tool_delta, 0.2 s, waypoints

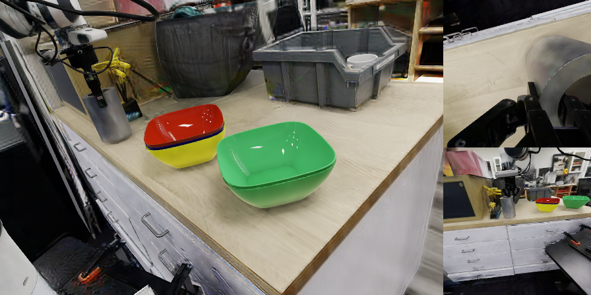R -424 215 821, 0 100 -2, -43 2 90, 22. Camera 356, -10 48 87, 98 20 0

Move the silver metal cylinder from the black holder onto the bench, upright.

R499503495498499500479
